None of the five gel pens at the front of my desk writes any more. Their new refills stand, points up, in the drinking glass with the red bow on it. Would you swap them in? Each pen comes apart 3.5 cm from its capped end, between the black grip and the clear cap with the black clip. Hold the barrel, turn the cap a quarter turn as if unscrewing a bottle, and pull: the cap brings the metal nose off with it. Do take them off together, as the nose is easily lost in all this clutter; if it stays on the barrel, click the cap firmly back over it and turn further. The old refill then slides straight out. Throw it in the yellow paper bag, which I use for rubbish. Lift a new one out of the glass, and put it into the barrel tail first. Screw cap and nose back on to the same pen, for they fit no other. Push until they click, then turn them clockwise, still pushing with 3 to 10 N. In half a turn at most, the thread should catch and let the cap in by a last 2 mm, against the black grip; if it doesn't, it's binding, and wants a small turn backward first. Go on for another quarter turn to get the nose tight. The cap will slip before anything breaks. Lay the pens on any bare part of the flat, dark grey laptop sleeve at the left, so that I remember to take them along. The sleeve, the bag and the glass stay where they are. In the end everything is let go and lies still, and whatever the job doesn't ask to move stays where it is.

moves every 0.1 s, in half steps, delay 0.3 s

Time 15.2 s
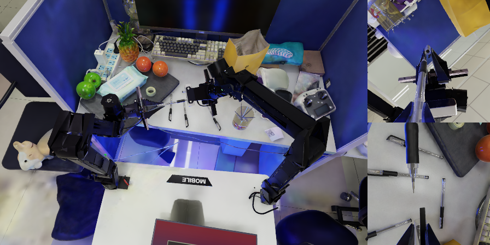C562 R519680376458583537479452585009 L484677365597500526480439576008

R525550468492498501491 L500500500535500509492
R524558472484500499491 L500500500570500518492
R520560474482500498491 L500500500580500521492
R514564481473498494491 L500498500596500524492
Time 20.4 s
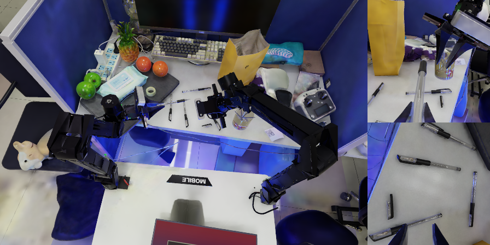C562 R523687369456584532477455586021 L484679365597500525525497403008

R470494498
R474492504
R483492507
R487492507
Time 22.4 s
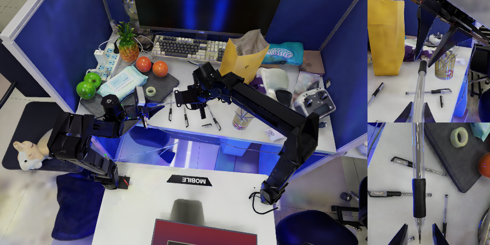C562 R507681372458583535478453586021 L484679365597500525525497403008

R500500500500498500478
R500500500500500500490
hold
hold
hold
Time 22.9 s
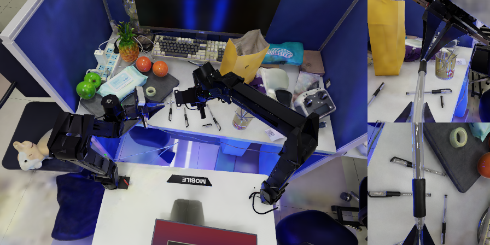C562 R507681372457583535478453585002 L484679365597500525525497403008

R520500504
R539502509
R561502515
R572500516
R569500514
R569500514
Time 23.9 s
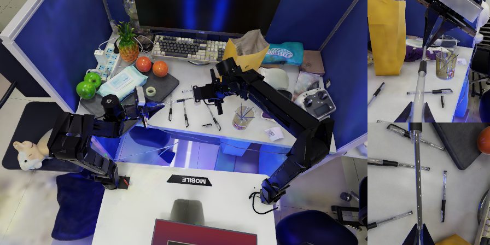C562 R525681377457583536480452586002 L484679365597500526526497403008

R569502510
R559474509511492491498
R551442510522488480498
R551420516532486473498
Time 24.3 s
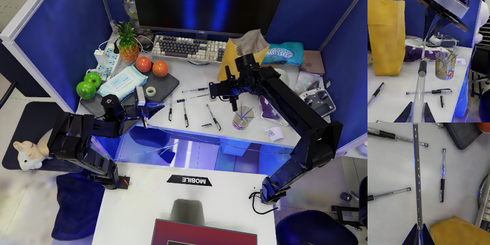C562 R541681382458583536480452586002 L484679365597500525525497403008

R556422517532488469498
R559430515530490469498
R557428515532490469498
R560426517532490469498
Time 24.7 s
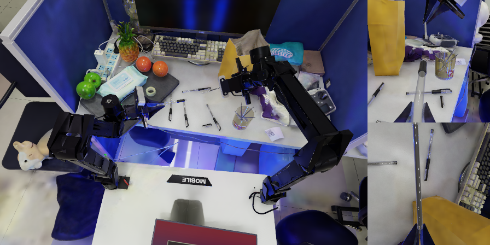C562 R549670385464581546469443576002 L484679365597500525525497403008

R558424517531490467498
R558424517531490467498
R556424517532488469498
R554428526532488469498
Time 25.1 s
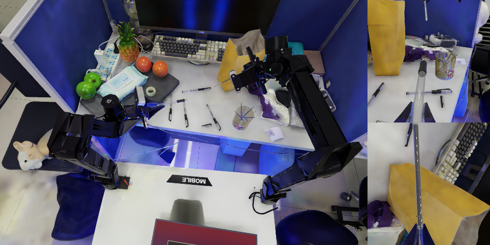C562 R561654390476574563452435559002 L484679365597500525525497403008

R549430532534490469498
R540434545534490469498
R537438555534490469498
R528448566534490469498
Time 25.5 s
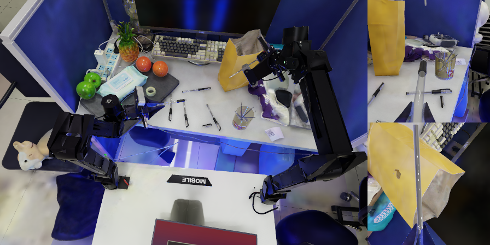C562 R571640395484564575437435541002 L484679365597500525525497403008

R520458573532492471498
R513468559524494478498
R507476560521494482498
R503480560519496484498
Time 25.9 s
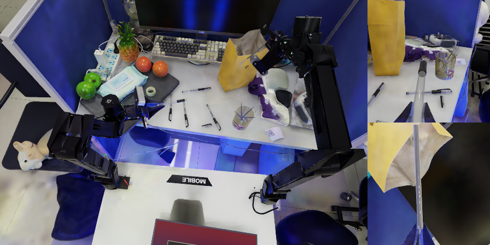C562 R576630406488550586423440524002 L484679365597500525525497403008

R501486560519496484498
R502486548515498487498
R501486534513498491498
R500488528511500493498
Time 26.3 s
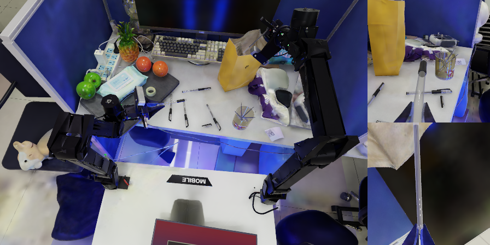C562 R576628415489542590418445516002 L484679365597500525525497403008

R500490526509500493498
R500494524507500493498
R500494520506500496498
R500492520506500496498
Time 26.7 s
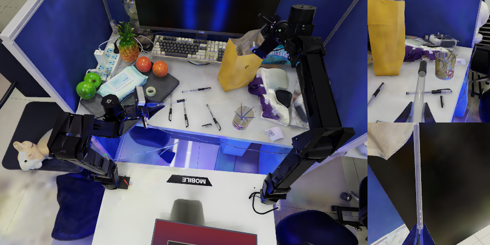C562 R576627422490537592415449511002 L484679365597500525525497403008

R500492520506500496498
R499494518508500495498
R501494514506500496498
R501496510
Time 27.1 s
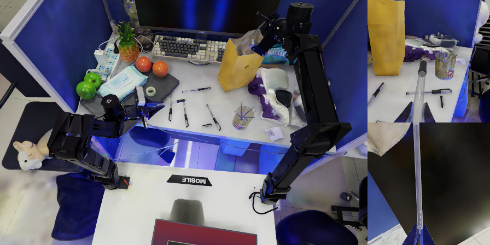C562 R576626426490535593413451509002 L484679365597500525525497403008

R502498506
R502496502
R502496502
hold
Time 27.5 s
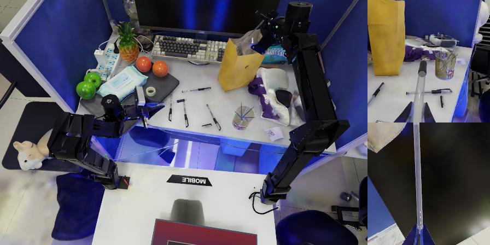C562 R576626427490533594413452507002 L484679365597500525525497403008

hold
R500498502502500500514
R500498502502500500514
R500500502502500500511
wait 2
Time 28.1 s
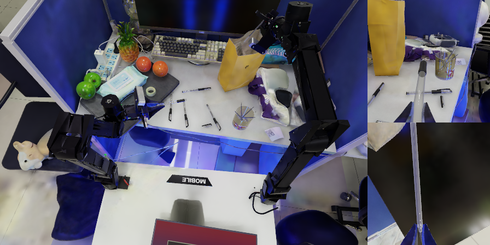C562 R576626428490533594412452507009 L484679365597500525525497403008

hold
hold
R500500498494514545500
R500498498489530589500
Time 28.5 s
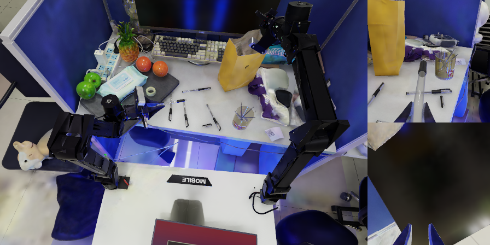C562 R576626428490532594412452507015 L484679365597500525525497403008

R500498498486538618500
R500498498484540626500
R500500500485542628500
R498502500485542630500
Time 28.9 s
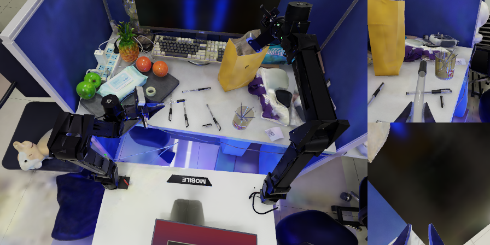C562 R576626428491533594440423521015 L484679365597500525525497403008

R498504500483542630500
R498504500485540630500
R498504500485540630500
R498502500485540630500
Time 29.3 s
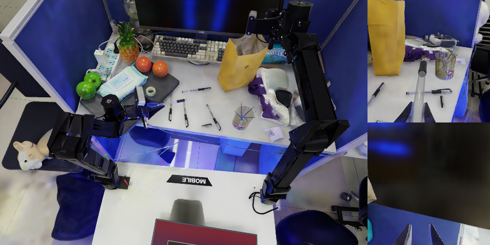C562 R575626427491533594507406534015 L484679365597500525525497403008

R498500500485540630500
R498500500485540628500
R498500500485540628500
R498502500483540630500
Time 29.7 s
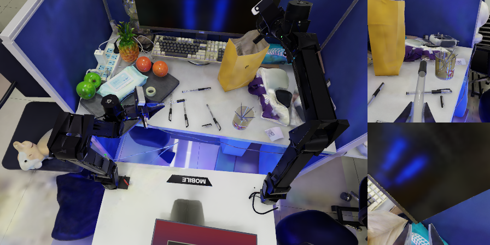C562 R574626427490534593577444529015 L484679365597500525525497403008

R500502500483542630500
R500502500485542630500
R500502500485542628500
R500502500485540628500
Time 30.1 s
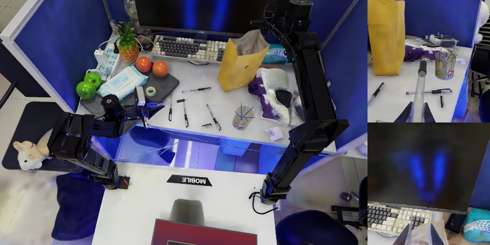C562 R573625428488534593598517506015 L484679365597500525525497403008

R502500500485540628500
R500500500485542628500
R497506482483530586500
R493512466480518544500
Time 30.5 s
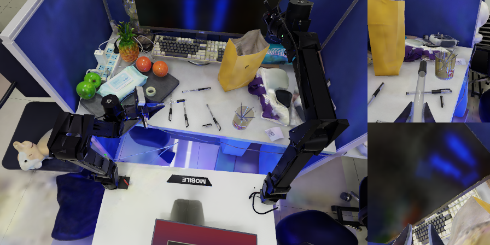C562 R574624428487534593556580479015 L484679365597500525525497403008

R491520443469510519500
R488524429463508511500
R493520444472506506500
R491528445470508506500
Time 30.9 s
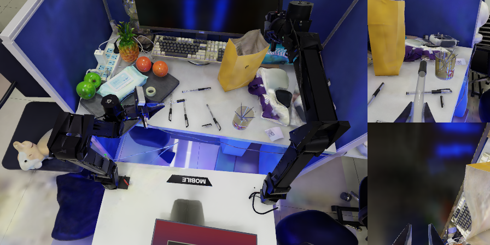C562 R574626424488541590509591460015 L484679365597500525525497403008

R489536439464510507500
R492530447470508506500
R494536446470508504500
R491544443466508505500
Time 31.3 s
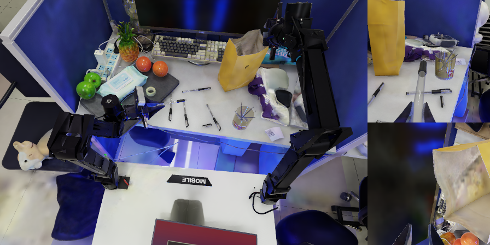C562 R571631413490557581503582443015 L484679365597500525525497403008

R492538449470508504500
R490542449470508504500
R490550447468510503500
R490548451470508500500
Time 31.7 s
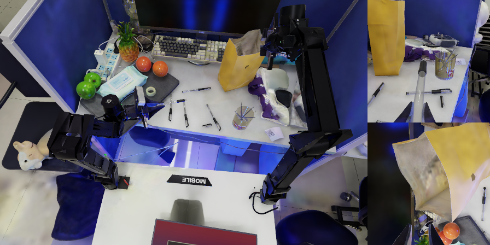C562 R570637405491569572499572431015 L484679365597500525525497403008

R492556451470508500500
R490564453468510501500
R490566453468510501500
R490566455470508498500
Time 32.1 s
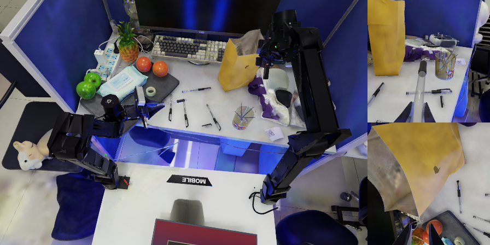C562 R567645397492580559495559420015 L484679365597500525525497403008

R490570455468508497500
R488570455468508497500
R488574455468510497500
R490576455466510497500
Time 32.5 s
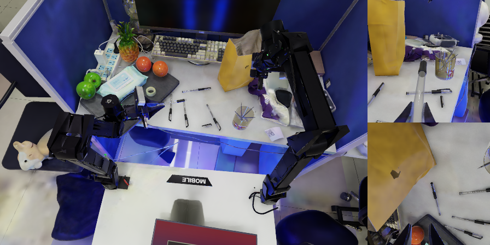C562 R564658389494590542492542410015 L484679365597500525525497403008

R490574455466510497500
R490572455468508499500
R488564457470508498500
R489552463474508500500
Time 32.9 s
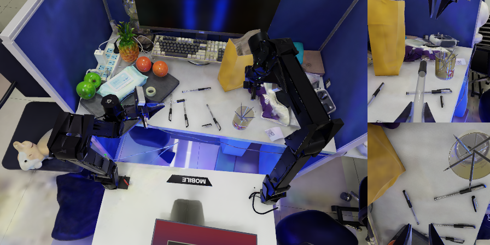C562 R562669383497596527488527404015 L484679365597500525525497403008

R491542467478506500500
R496532470482504499500
R496528474484504497500
R498524476486504497500
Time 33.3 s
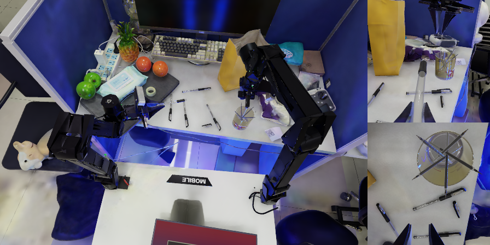C562 R560680377498599513485512402015 L484679365597500525525497403008

R498522478486502499500
R500518480488502499500
R498518480488502499500
R498518480488504499500
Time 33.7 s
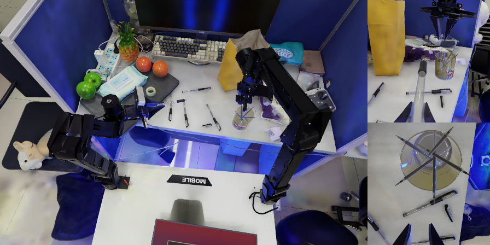C562 R559685374499600506483506402015 L484679365597500525525497403008

R498518480488504499500
R501514482490502499500
R501508486492502499500
R501504488494502499500
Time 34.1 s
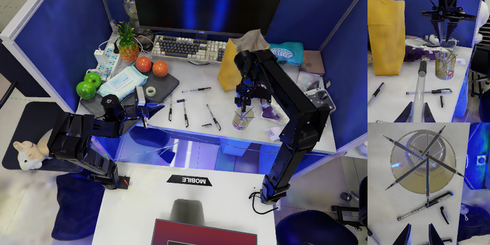C562 R558687373499600503482503402015 L484679365597500525525497403008

R501504488494500499500
R501504488494500499500
R503502490494500499500
R501502490494500499500
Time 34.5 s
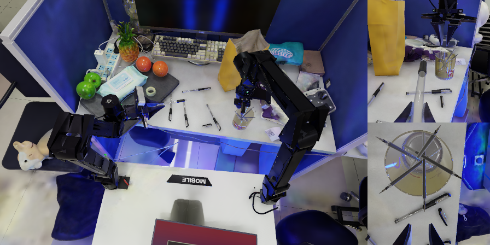C562 R558688372499600502482501402015 L484679365597500525525497403008

R501502494
hold
hold
hold
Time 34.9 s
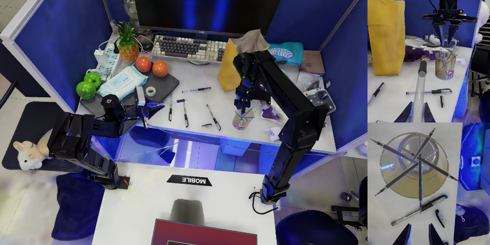C562 R558689371500600499482499402015 L484679365597500525525497403008

R500504500
R502512502500496500500
R502516502
R500518504500494500500
R500518504500494500500
R502518504500492500500
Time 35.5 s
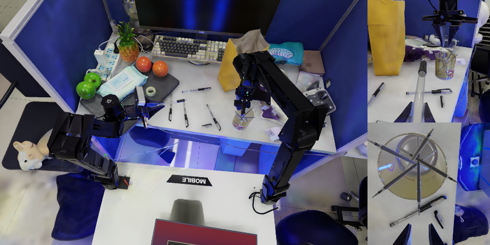C562 R558690371500600499483498402015 L484679365597500525525497403008

R502516504502494500500
R502516504
R502516504502496500500
R502516504
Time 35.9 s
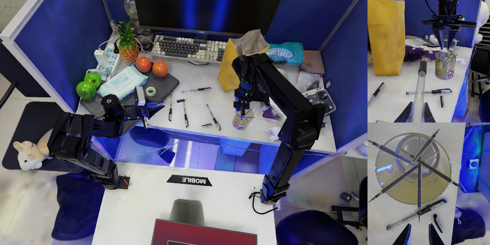C562 R558693371500600498486498401015 L484679365597500525525497403008

R502516504
R502512504
R502512502
R502516502
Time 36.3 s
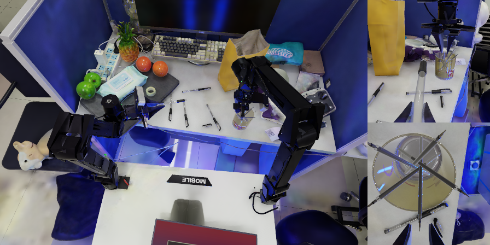C562 R558696371499600499488499401015 L484679365597500525525497403008

R502518502
R502516502
R500516502
R500518502
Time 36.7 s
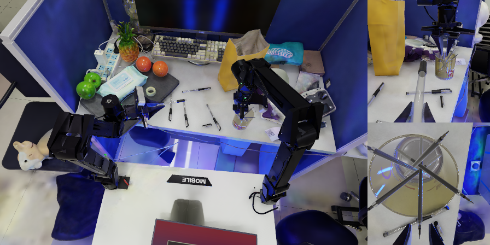C562 R558698371499600499488499401015 L484679365597500525525497403008

R502518502
R502516502
R502510502
R500500500
